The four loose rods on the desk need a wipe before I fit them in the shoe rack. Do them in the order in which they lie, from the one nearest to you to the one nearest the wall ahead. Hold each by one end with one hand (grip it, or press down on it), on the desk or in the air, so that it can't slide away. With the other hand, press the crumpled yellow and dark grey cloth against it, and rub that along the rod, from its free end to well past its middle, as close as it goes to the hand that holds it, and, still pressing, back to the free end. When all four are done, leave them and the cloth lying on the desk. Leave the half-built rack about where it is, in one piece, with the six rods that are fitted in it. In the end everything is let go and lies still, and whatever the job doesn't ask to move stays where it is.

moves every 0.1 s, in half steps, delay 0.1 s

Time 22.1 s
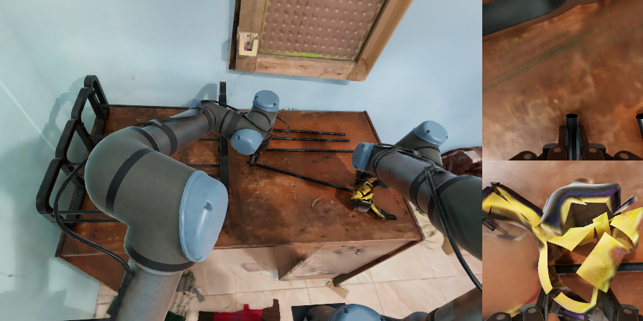C555 R635704368489599503404488525050 L536713391499600500526500597010

R498506494
R498506496
R498504500
hold
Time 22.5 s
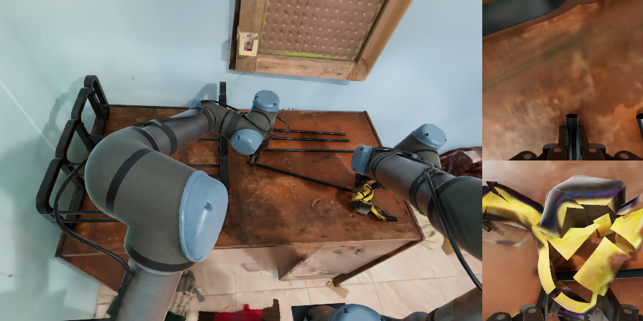C555 R635705367489599503404488525050 L536713391499600500526500597010

hold
hold
hold
hold
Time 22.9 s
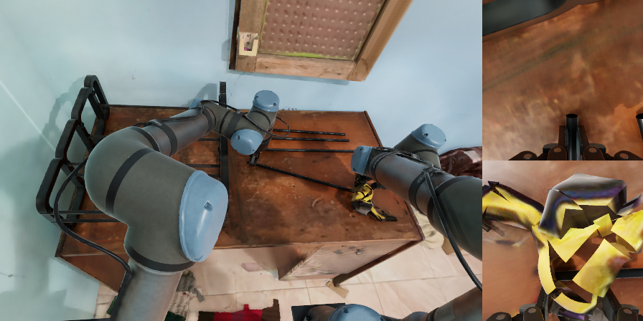C555 R635705367489599503404488525050 L536713391499600500526500597010

hold
hold
R500504500
R500506500
R500506500
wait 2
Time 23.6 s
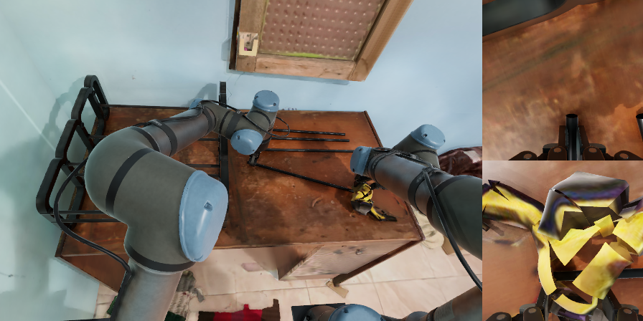C555 R635706367489599504404488525050 L536713391499600500526500597010

hold
hold
hold
R500504498
R500504498
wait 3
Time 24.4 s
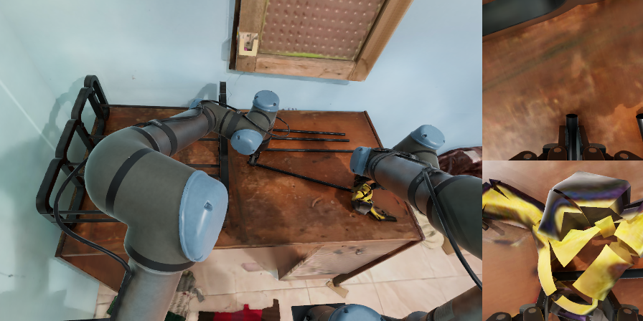C555 R635706367489599504404488525050 L536713391499600500526500597010

R502504498
R502506498
R500506498
R500504498
R502504498
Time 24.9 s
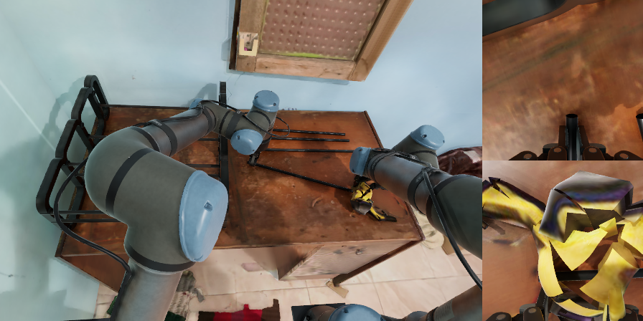C555 R635706367489599504404488525050 L536713391499600500526500597010

R502504498
R502504496
R502502496
R502502496
R502502496
R502502496
R502502496
R502502496
R502502496
R502502496
R496502498
R492502498
R470502506
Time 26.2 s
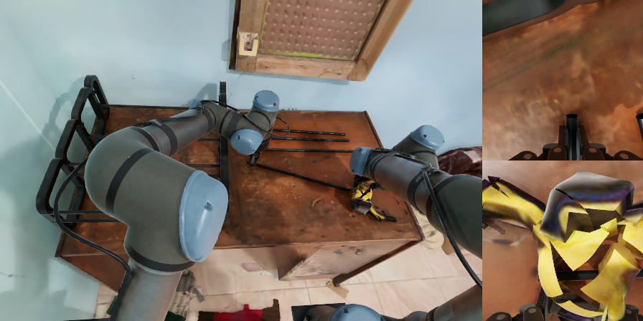C555 R635707367489599504404488525050 L536713391499600500526500597010

R448502511
R419502520
R403502523
R389502526
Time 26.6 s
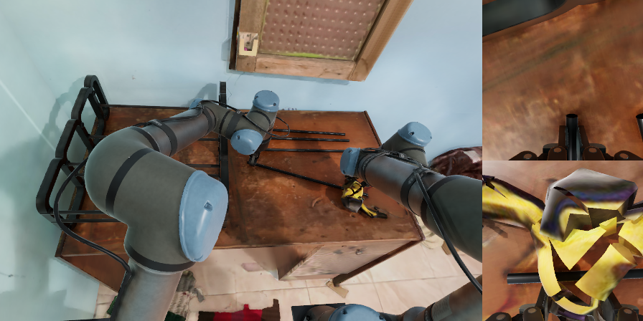C555 R624707370489599504404488525050 L536713391499600500526500597010

R387502528
R385502528
R385502530
R387502528
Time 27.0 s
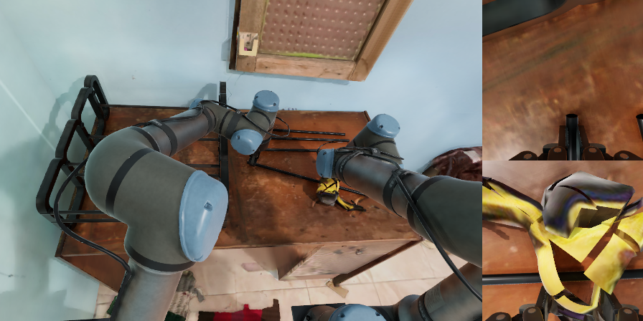C555 R604707375489599504404488525050 L536713391499600500526500597010

R385502528
R387502530
R387502530
R389502528
